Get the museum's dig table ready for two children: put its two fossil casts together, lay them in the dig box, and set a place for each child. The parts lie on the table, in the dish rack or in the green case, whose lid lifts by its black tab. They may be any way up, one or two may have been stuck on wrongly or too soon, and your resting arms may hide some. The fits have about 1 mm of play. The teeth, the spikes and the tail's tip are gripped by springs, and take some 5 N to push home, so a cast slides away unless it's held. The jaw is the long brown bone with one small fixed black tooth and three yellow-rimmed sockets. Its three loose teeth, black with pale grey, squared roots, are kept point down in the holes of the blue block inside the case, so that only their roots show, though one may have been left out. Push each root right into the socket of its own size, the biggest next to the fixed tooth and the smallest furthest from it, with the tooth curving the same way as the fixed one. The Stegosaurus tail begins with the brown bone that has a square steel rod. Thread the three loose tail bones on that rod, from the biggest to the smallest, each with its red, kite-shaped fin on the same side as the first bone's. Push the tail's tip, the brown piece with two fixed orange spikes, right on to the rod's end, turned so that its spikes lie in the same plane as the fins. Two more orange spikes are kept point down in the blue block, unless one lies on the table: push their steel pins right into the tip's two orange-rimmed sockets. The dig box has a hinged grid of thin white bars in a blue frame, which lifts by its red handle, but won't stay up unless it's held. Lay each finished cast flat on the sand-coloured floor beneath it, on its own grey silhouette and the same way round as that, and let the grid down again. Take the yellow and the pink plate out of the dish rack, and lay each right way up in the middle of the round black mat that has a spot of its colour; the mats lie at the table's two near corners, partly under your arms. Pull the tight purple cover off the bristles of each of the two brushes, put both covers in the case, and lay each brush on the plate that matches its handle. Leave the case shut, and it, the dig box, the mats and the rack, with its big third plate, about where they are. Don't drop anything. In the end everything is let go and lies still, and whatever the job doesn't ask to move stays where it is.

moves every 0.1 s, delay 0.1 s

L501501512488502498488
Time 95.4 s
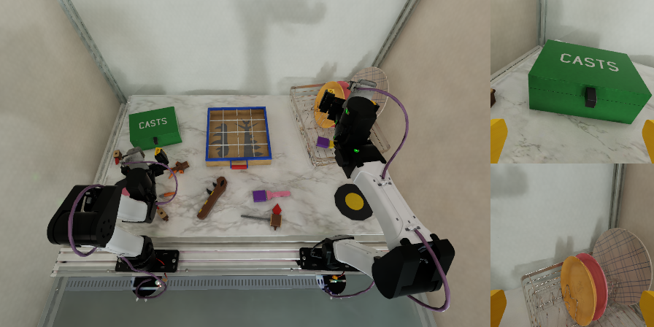C559 R579623385529513595595505470093 L410683370471513595593483531093

L502502523475504495488
L504507530464505494482
L505523527454506493488
L507548516444508495482
L507558507440508496488
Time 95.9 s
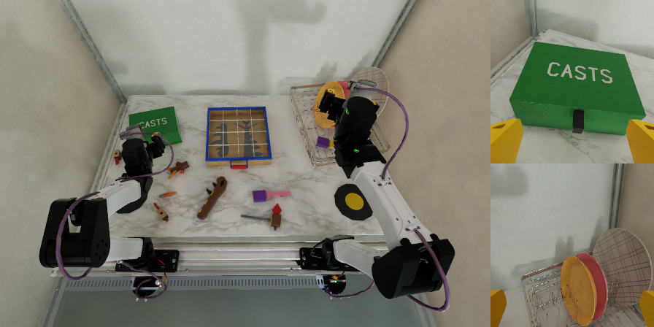C559 R579623385529513595595505470093 L410677384475536590594487531069

L507550499447508496487
L506537495455507496492
L504527489466505497493
L503520488474504498500
L502515487483502498500
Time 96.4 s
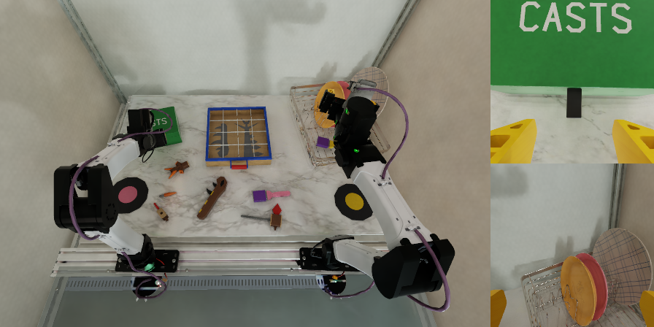C559 R579623385529513595595505470093 L412689390483578560596500529051

L501510489489501497500
L501505493494501498500
L500502497496501499500
L500497502500501500500
L501493506503501501500
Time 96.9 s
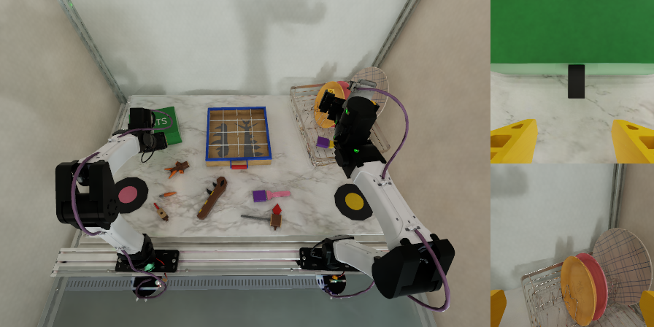C559 R579623385529513595595505470093 L413691387484583553596501528051

L500493506503501501500
L501493506503501500500
L500493506503500500500
L501493506503501500500
L500493506503501500500
L500493506503500500500
L500493506503501500500
L501493506503501500500
L500493506503501500500
L501493506503501500500
L501493506503501500500
L501493506503501500500
L501493506503501500500
L498498517505501500500
L496503527506502500500
L495510530505502500500
L494515528504502500500
L494513522504501500500
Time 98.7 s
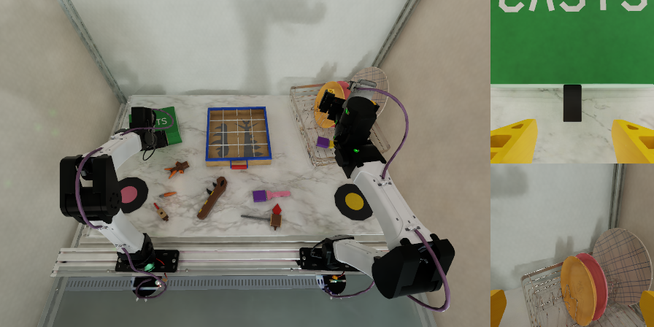C559 R579623385529513595595505470093 L412694392484582555596500527051

L496509520504501500500
L497502517504500499500
L498499513504499499500
L498497510503500499500
L498497508
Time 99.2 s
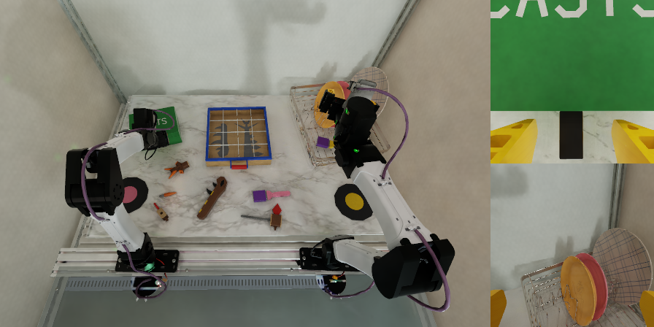C559 R579623385529513595595505470093 L411698395484581556596500527051

L499500502500500500500
L499503497499499501500
L499503497
L499503497
L499503497
L499503497
L499503497
L498503497
L498503497
L498503497
L499503497
L499503498
L499503497
L499503497
L499503497
L498503497499500500495
L498503497499499500495
L499503498499500500494
L500503498499500500494
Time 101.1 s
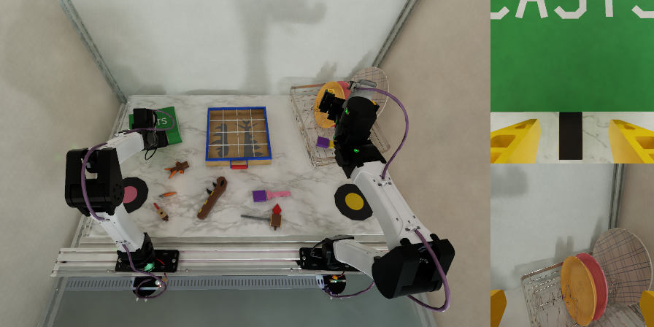C559 R579623385529513595595505470093 L411698395484581556596500527046

L500503498499500500494
L500502498499500500494
L500502498499500500494
L500502498499500500494
L500502498499500500494
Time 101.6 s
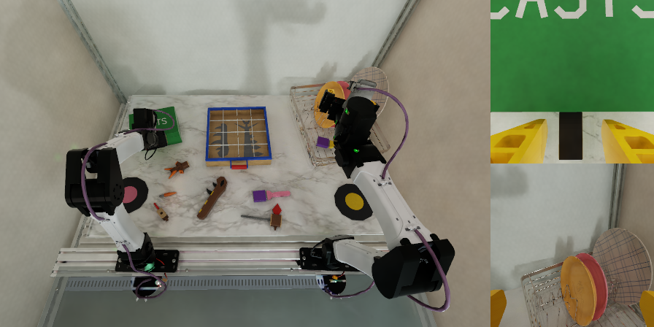C559 R579623385529513595595505470093 L411698395484581556596500527035

L500503498499500500494
L500502498499500500494
L500502498499500500494
L500502498499500500494
L500502498499500500494
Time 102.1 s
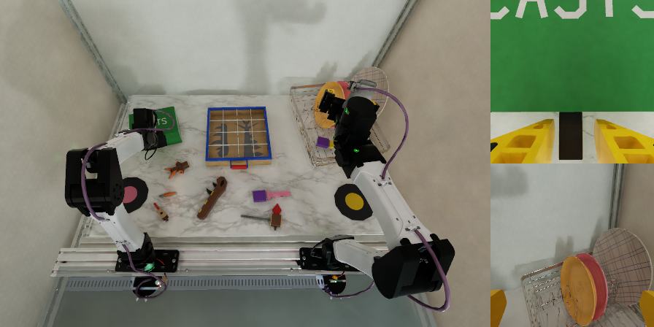C559 R579623385529513595595505470093 L411698395484581556596500527026

L500502498499500500494
L500502498499500500494
L500502498499500500494
L500502498499500500494
L501502499499500500494
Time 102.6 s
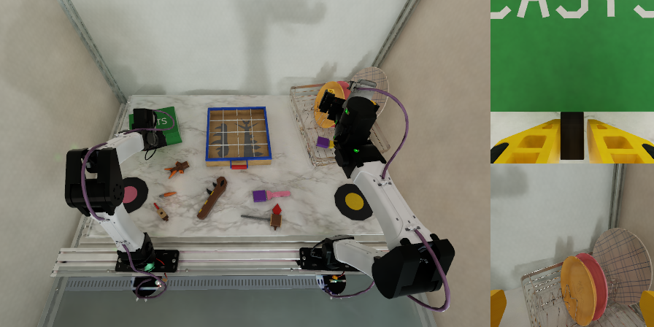C559 R579623385529513595595505470093 L411699395484581556596500527016

L501502499499500499495
L501502499499500499495
L500502499499500500495
L501502499499500500507
L496476503501500501500
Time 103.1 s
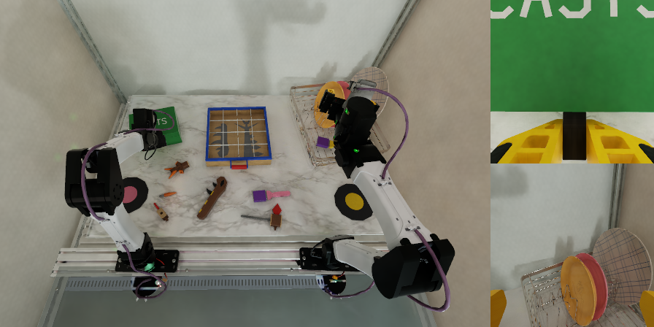C559 R579623385529513595595505470093 L411699395484581556596500528014

L490449507502499503500
L490438517
L490431525502501502500
L488428537506501501500
L487430545508502501500
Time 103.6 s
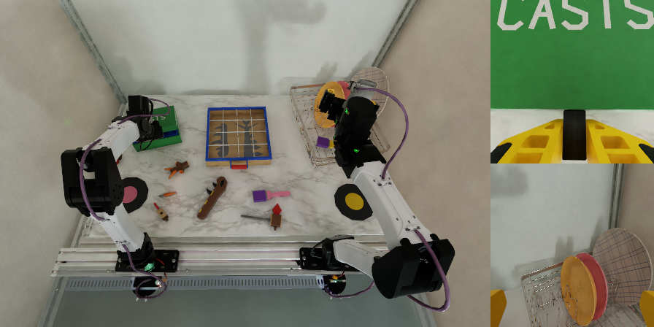C559 R579623385529513595595505470093 L410686398484583554596501528014

L486443551507502501500
L484453555506502502500
L483462561508502502500
L482470563509502503500
L478476567516500505500
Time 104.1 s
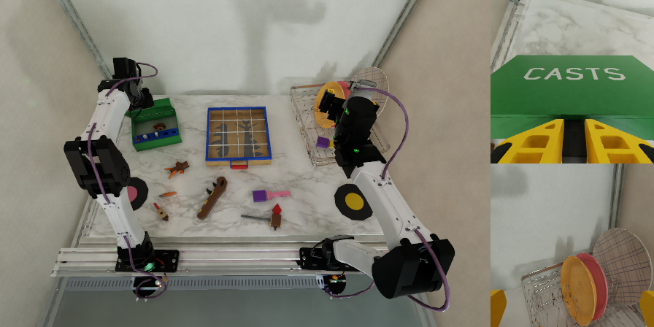C559 R579623385529513595595505470093 L404665419483578560596500528014

L475479570522499508500
L477487564523499508500
L477492562524499508500
L480495553522499507500
L482497545520499506500
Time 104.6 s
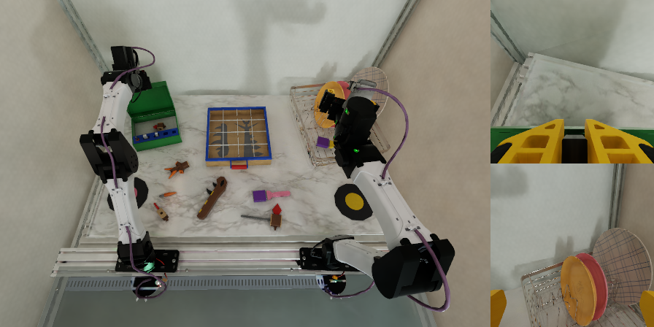C559 R579623385529513595595505470093 L398661441478562575596500528014

L484505537516499506500
L486513532513499505500
L488511524510498503500
L490510516507498501500
L492508511505498501500
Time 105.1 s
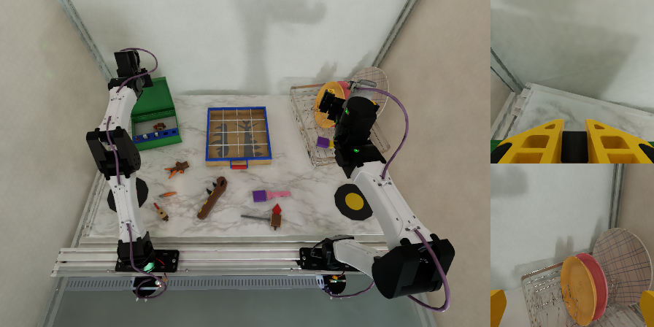C559 R579623385529513595595505470093 L395663451476550583596500528014

L492508509504499501500
L497505506502500500500
L502502504501501499500
L502502504
L502502503
